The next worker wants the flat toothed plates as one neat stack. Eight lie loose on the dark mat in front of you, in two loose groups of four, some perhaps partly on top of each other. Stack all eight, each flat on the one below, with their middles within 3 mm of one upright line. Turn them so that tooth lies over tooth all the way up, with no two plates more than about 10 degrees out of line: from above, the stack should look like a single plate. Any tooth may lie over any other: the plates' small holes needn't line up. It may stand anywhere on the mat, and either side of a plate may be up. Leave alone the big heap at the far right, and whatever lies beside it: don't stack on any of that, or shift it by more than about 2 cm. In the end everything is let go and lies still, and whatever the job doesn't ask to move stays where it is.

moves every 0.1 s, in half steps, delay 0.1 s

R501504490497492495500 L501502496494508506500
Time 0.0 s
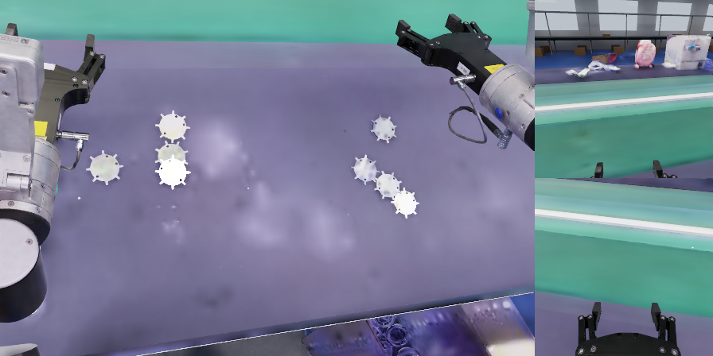C568 R593639347477556580596501528070e636632226 L482643328502529596600498498069e485630186

R501510482493482489500 L503502490488516511500
R507516469489472480500 L500496485481526521500
R512518462487464473500 L503498482475532526500
R514524454485458468500e624410534 L501494484474536530500
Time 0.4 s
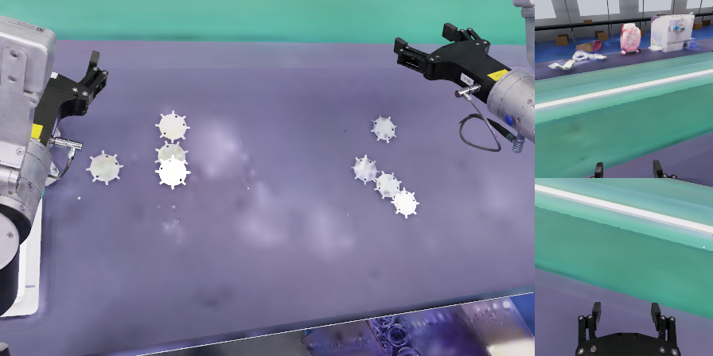C568 R593642342470563572590494543070e646627229 L484645325513541590598507483069e475627188

R515524452485456466500e621390541 L501496482471540533500
R520524456485456466500 L501496482471540533500
R518524455485456466500 L501496482473540534500
R517524457485456466500 L500496479471540533500
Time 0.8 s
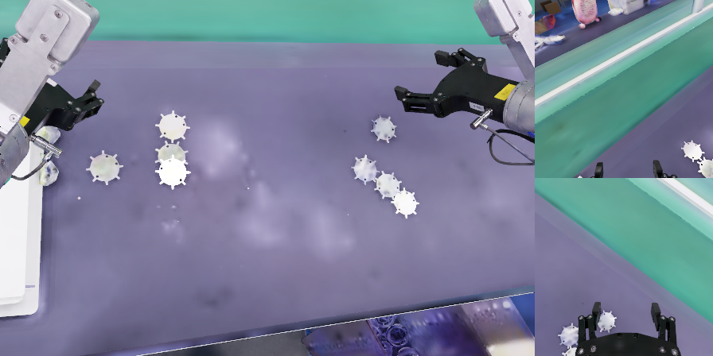C568 R594647331465577552569484571070e667607237 L485645320525564573586520453069e453618197

R517522457485456468500 L498498480471540533500
R520518460487456469500e526410552 L495496484473540534500
R518516462487456469500e510434549 L495498484471540533500
R517516463487456469500 L495496484471538533500
